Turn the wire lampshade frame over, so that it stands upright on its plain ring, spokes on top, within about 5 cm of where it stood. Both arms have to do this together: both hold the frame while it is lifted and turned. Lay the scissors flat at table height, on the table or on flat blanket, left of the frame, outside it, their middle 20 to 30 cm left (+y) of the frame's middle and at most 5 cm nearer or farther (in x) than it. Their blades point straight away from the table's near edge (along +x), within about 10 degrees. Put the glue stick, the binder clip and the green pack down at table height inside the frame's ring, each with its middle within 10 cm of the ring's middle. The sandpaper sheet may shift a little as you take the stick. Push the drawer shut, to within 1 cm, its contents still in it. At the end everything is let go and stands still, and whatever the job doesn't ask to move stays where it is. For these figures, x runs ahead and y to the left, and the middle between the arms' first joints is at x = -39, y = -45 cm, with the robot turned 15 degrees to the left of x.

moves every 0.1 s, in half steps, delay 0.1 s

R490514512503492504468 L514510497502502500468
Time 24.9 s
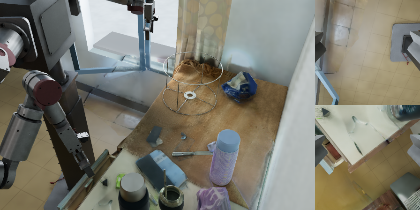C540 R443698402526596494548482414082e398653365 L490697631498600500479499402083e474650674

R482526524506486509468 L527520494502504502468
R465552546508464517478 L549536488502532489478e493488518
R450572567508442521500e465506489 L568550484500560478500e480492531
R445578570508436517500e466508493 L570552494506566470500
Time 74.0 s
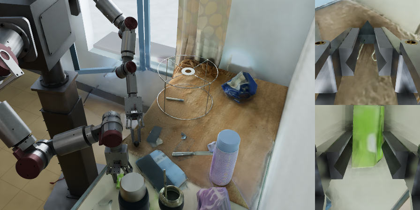C540 R462757431501600501400501503032e404685410 L476752482509566425401500488016e465666607

R500500500500500500469 L500500500500500500485
R500500500500500500469 L500500500500500500485
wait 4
R500482500 L497484507
R500464500 L497468515
R514458540498496500490 L514452550500488498490
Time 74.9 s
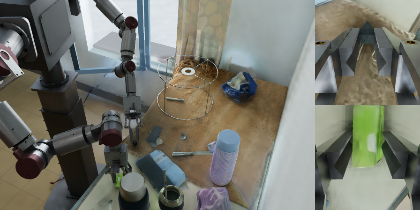C540 R461755431500600501400500502032e405685411 L474751483508567426401499488016e466666610

R527456580498490500490 L527440582499478496490
R535468613500486500490 L539456608499464496490
R539484623500488500490 L545474621498454498490
R539494629502488500490 L540492627498454500490
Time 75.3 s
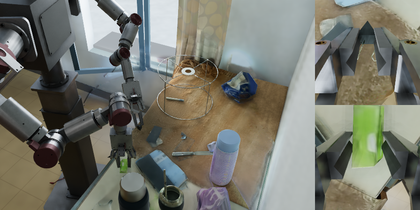C540 R466748448499600500400499496032e414682421 L480739500525565428405501468016e468670627

R539496629502488498490 L540500627498456500490
R538502627502488498490 L544506624498456500490e442538575
R538506625502486498490 L548512623500456500490e444530567
R523524583502492498490 L551520620500456502490
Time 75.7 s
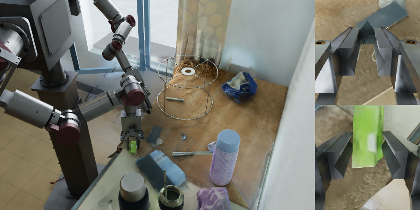C540 R474749474500600500401500487032e422676439 L491738526548563439421500438016e458678643

R513540544 L558524615501456504490
R503534514 L572528602503456504490
R499516504 L582532589502454502490
R500506500 L598530551502466500490
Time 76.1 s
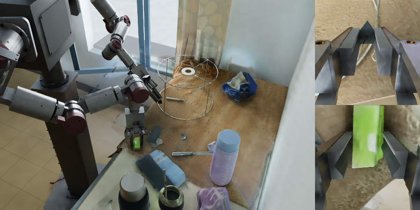C540 R476755482500600501401501485032e424673446 L505743550564565459447499415016e452681650

R500502500 L609530512502480502490
L590526490500490500490
L561526477
L533518481
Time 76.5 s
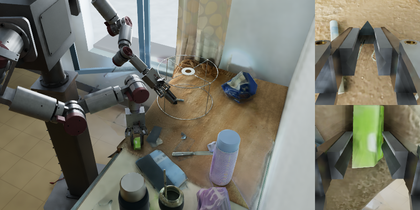C540 R477756483501600501401501485032e424673446 L524751554569566469459500409016e455681644

L516508489
L505504495
hold
hold
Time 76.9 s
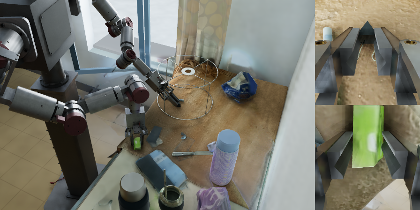C540 R477756483501600501401501485032e424673446 L528752551569565469459500409016e456680641

hold
R500500500500500500540 L500500500500500500520
R500500500500500500540 L500500500500500500520
R500500500500500500540 L500500500500500500516
R500500500500500500527
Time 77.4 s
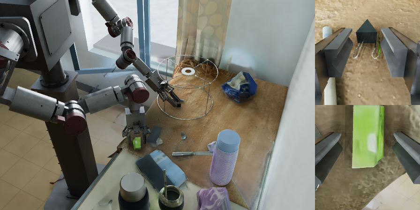C540 R477756483501600501401501485063e424673446 L528753551569565469459500409033e456680641

R500500500500500500512
R500500500500500500505
hold
hold
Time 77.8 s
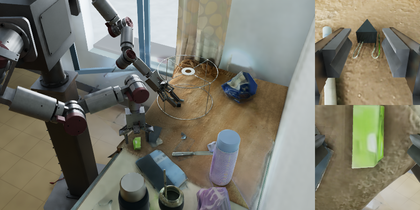C540 R477756483501600501401501485082e424673446 L528753551569565469459500409034e456680641

hold
R500484500 L489490504
R500468500 L478480511
R504454469498494500500 L444472516500502500500
R507444435498490500500 L410470520500504500500
R511460402495486497500 L397472486501522504500
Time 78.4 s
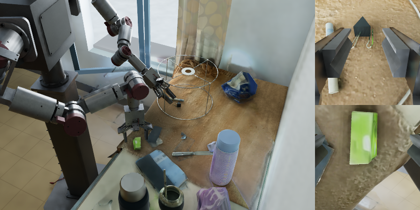C540 R476749479500600500402500482082e425673443 L519747553569565468458499409034e454681645

R512480381491480496500 L396472452501538504500
R508490372489482498500 L413472426498546502500
R508490372489484498500 L424476409500550502500
R508490372491484496500 L434478399500548502500
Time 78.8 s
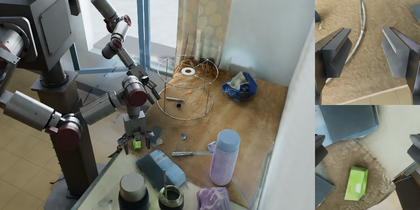C540 R479743455503600494406501467082e425674428 L498742541555567450433499425034e454680649

R508490372491484496500 L439478392498548500500
R506490370489482496500 L441482390500548500500
R508490372489482496500 L441488390500548500500
R508492378489482496500 L443494393498552498500
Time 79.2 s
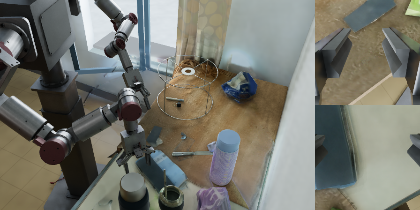C540 R481741429508599488412501453082e422675411 L484739519533567434411499455034e463674642

R509492384489482494500 L445502399500554498500
R507498417493492495500 L467504429500534500500
R506504448496500499500 L484502454498514500500
R503502477 L491502477
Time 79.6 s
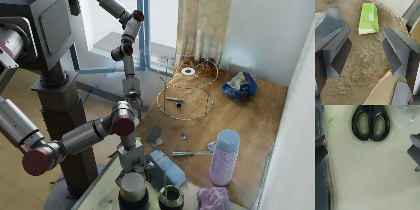C540 R483740409512598483417501444082e418674399 L474740501512567426401499484034e472666630

R501500494 L496500493
L500500500
hold
hold
R502512498 L500508490502500500518
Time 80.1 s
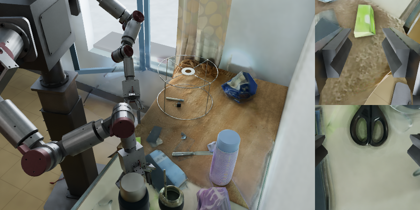C540 R483740407512598483417500444082e417673398 L473740500510567426401499485034e472666627

R501524496 L502518481502498500518
R498548492500504500500 L506534458500498500511
R500568490502506500500 L509554443
R500568490 L503548446
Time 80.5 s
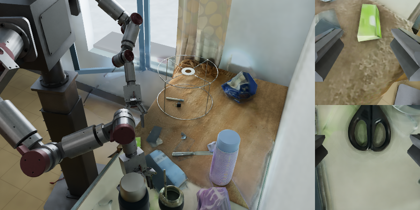C540 R484747406513598483416501445082e416675399 L476746494512567427401500484052e469667621

R500560490500502502500 L499536453498498500500
R501538496 L498520470
R502518500 L493510485
R502506500 L499504494
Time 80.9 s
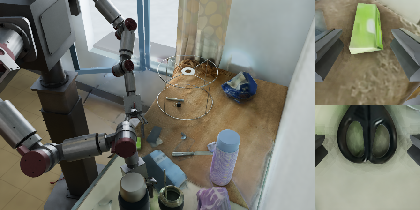C540 R484757404512598483415501447082e414677400 L476753486512567427401500483052e463670612

hold
hold
hold
hold
R500500500500500500460 L500500500500500500460
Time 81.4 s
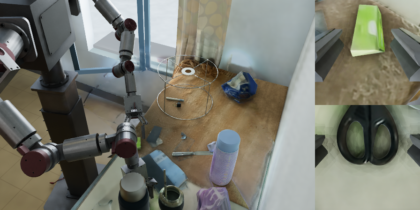C540 R485758404512598483415501447082e414677400 L477753485513567427401500483052e463670611

R500500500500500500460 L500500500500500500460
R500500500500500500460 L500500500500500500462
R500502500500500500460 L500500500500500500471
R500500500500500500460 L500500500500500500472
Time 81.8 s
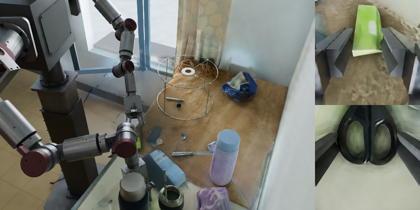C540 R485758404512598483415501447061e414677400 L476753485512566426401499483030e463670611

R500500500500500500460 L500500500502500500472
hold
hold
hold
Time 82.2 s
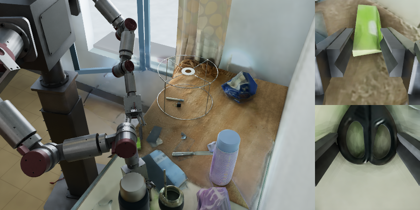C540 R485758404512598483415501447061e414677400 L476753485512567427401499483029e463669611

hold
R497498505 L500484508
R494496509 L497468517
R486494521 L512456557507494494490
R480494533 L521448592513486491490
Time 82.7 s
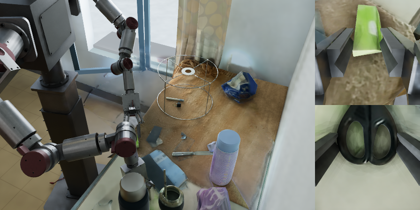C540 R483758406511598483415501447061e413677400 L474750489512568428401500483029e466668614

R475498538 L531454612518476490490
R474500542 L533462622521470492490
R472502542 L529466623519464492490
R472502542 L532470624516460491490
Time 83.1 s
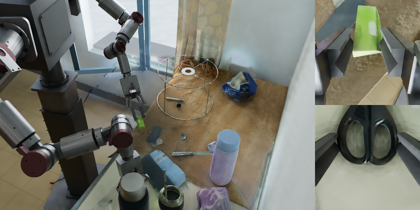C540 R478757414511598483415501447061e411679402 L480740512530576442407510465029e471667626

R475504538 L530474625514460491490
R479506535 L530476625514460489490
R484504524 L531480622512458487490
R493504514 L531482622508456488490e466532521
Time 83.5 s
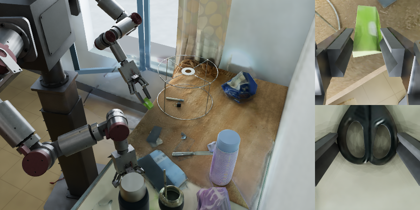C540 R474758421511598483415501447061e409682405 L488734539551577463423522439029e468671631

R497502505 L535488621503454487490e462534524
L539494621501450485490
L548506615497442484490
L554514605490436482490
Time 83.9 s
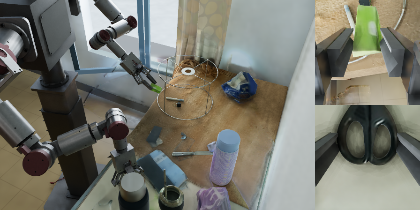C540 R473758422511598483415501447061e409682406 L497731565569571487454529416029e461677634

L556528572484436483490
L558538543481438486490
L565550507473440489490
L571558479467442490490
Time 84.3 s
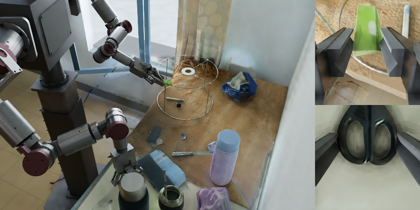C540 R473758422511598483415501447061e409682406 L510738580577563515504518402029e454680629

L584556473473462499490
L600548469478480504490
L586538491488490502490
L561530508
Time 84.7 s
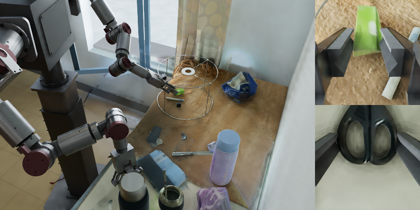C540 R473758422511598483415501447061e409682406 L529750576572566523530501405029e455678618

L534520507
L515512505
L506504501
hold
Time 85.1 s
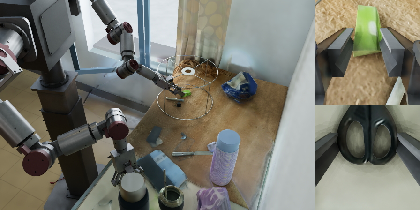C540 R473758422511598483415501447061e409682406 L536753576572565522530498405029e457676616

hold
hold
R500500500500500500523 L498502500500500500516
R500500500500500500523 L498502500500500500516
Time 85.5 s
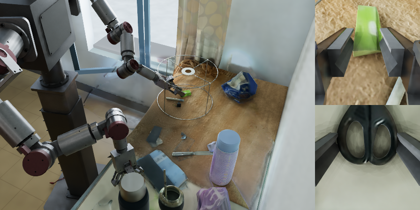C540 R473758422511598483415501447062e409682406 L536753576572565522530498405029e457676616

R500500500500500500520 L498504502500500502513
R500500500500500500505
hold
hold
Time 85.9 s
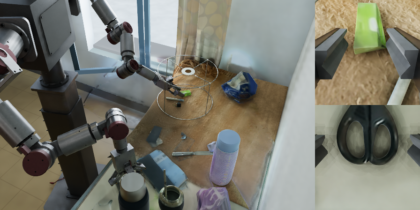C540 R473758422511598483415501447082e409682406 L536754576572566522530499405043e456676616

hold
R503498495 L491490496
R506494491 L480482494
R512492479503498504500 L451476481498504500500
R518490470505496505500 L425472471496506501500
R527492462507496503500 L412476451495522505500
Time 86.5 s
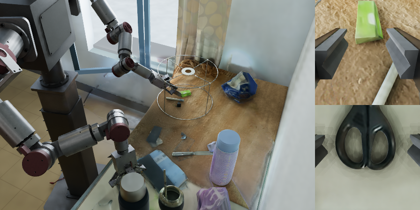C540 R474757420510598485416500445082e410681404 L528749574572566521529498404043e456677618

R528498458507496505500 L408478431494540509500
R524498458507496505500 L415476424497554513500
R522496467507496503500 L423474422500562512500
R514498477 L432472416502564508500
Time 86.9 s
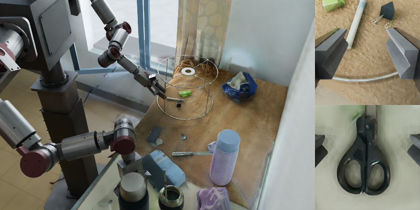C540 R479757412506599490419500442082e413677400 L510743557570572494496497400043e455680625

R508498488 L435470411503566505500
R503500495 L438468407503564504500
L439466402500562502500
L441464400500564500500
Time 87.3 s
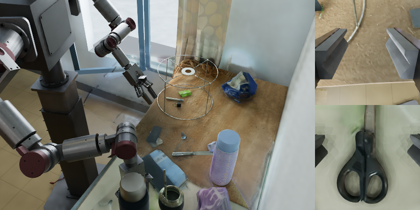C540 R480757409506599491419500442082e414676399 L494738537556575464448498415043e461676631

L443464401500564500500e553452491
L445464401496564499500
L447462401493564497500
L452466414491560496500
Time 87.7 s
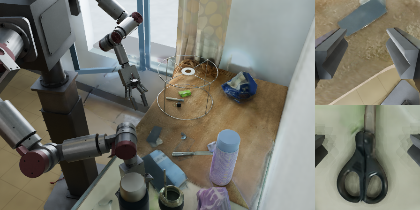C540 R480757409506599491419500441082e414676399 L480731515531574441413498451043e471667629

L457468421489556494500
L473478446493536495500
L485484464496516499500
L492492481498506500500
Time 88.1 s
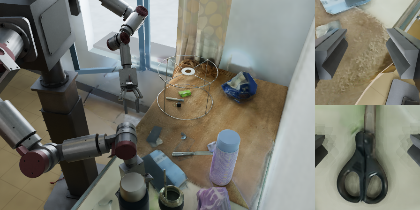C540 R480757409506599491419500441082e414676399 L471726501511570429401499483043e478659627

L499496494
hold
hold
R500500500500500500460 L500500500500500498540
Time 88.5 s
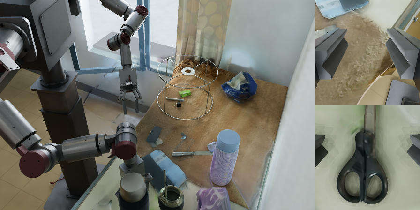C540 R480757409506599491419500441082e414676399 L471725500510569428401498485043e478658626

R500500500500500500460 L500500500500500498540
R500500502500500500460 L498500500500500500527
R500500500500500500460 L500500500500500500508
R500500500500500500463
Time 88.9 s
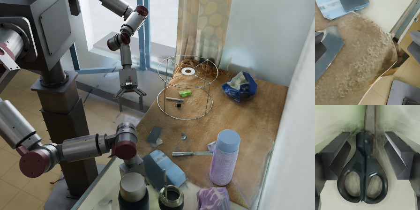C540 R480757409506599491419500441032e414676399 L471725500510569428401499485082e478658626

R500500500500500500476
R500500500500500500477
R500500500500500500477
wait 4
R498486509
R495474517
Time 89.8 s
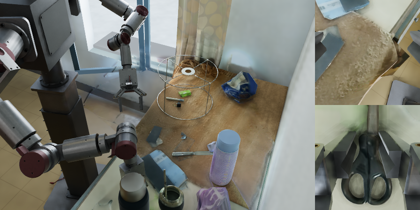C540 R480756409506599491419500441025e414676400 L471725500510569428401499485082e478658626

R494464550500508500490
R492456581500516500490
R495458603500518500490
R497464615502520500490
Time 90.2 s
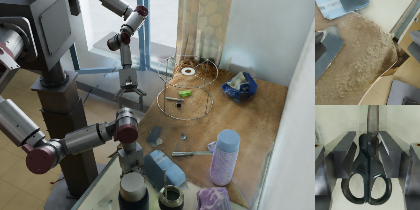C540 R478749421505599490414499450025e417676405 L471725500510569428401499485082e478658626

R496470621502518498490
R494474622500518498490
R494476622500520500490
R495476624502520500490
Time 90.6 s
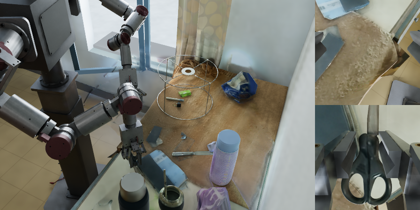C540 R477743445504599490406500465025e423676422 L471725500510569428401499485082e478658626

R495478617502520500490
R496480611500522502490
R498484580500516500490
R498488551502508500490
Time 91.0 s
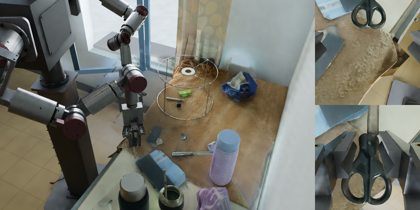C540 R476739468501599490402500482025e427672439 L471725500510569428401499485082e478658626

R499494523
R500498508
R500500500
hold
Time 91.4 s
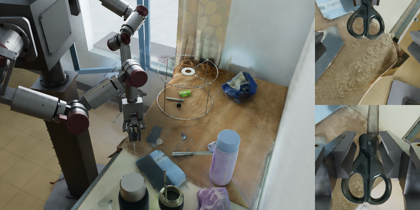C540 R475738472501600490401500484025e428670443 L471725500510569428401499485082e478658625

hold
L502510489
L504520481
L506540458
L508558439
L502552442
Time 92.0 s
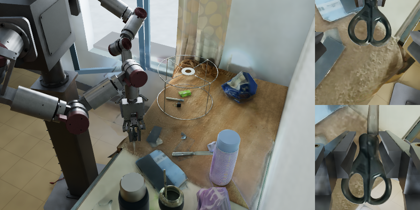C540 R475738472501600490401500484025e428670443 L474731493511569428401500484082e476659620

L498544451
L498526468
L494512483
L499504494
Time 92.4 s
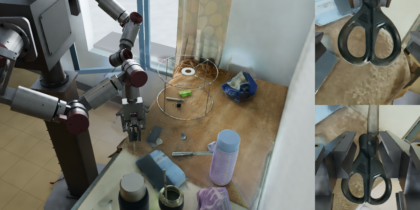C540 R475738472501600490401500484025e428670443 L474739485511569428401500485082e471661611

hold
hold
hold
L500500498502500500460
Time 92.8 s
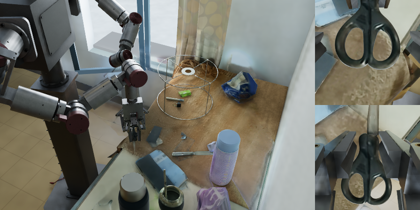C540 R475738472501600490401500484025e428670443 L474739484511569428401500485082e471661611

L500500500502500500460
L500498500500500500460
L500500500500500500460
L500502500500500500460
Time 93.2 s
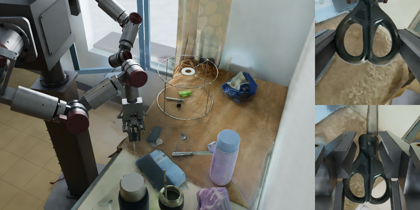C540 R475738472501599490401499484024e428670443 L473740485510570429401499485062e471661610

L500500500500500500460
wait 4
R500500500498500500522
R502500500498500500522
R502498502500500498518
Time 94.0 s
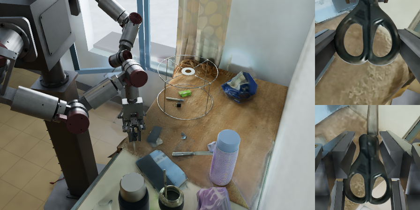C540 R475738472501599490401499485034e428670444 L473740485510570429401499485062e471661610

hold
hold
hold
hold
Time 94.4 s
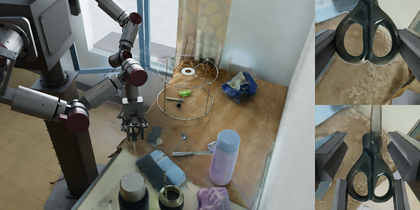C540 R476737472502599490401500485045e428670444 L473740485510570429401499485062e471661610

R498486502
R499472504
R495444495 L502484508
R489418486 L503468516
R476434454 L517438542
